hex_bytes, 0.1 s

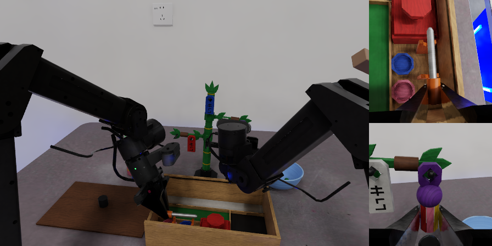R 163 318 657, 31 10 95, 95 0 -31, 21. L -45 402 453, 44 86 -26, -16 -20 -97, 13. Camera 478, 0 38 93, 100 0 0

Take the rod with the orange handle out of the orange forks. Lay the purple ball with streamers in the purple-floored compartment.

800800800800800800E657FA803807800800800F70
